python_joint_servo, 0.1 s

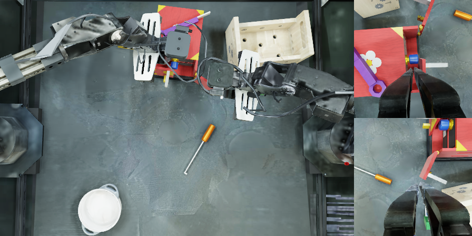R joints -24 -14 31 13 44 -25, 120 -116 192, 5 48 -88, 99 -10 0, 0. L joints 31 12 4 -21 52 46, 200 19 176, -6 -48 -88, -99 12 0, 0. Camera 3 4 952, 7 -2 -100, 0 -100 2
right.servo_j([-0.425, -0.237, 0.542, 0.224, 0.775, -0.429])
right.gripper.move(0.000)
left.servo_j([0.540, 0.209, 0.063, -0.366, 0.907, 0.811])
left.gripper.move(0.000)

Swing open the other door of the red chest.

right.servo_j([-0.434, -0.224, 0.541, 0.216, 0.775, -0.412])
left.servo_j([0.535, 0.236, 0.079, -0.374, 0.866, 0.823])
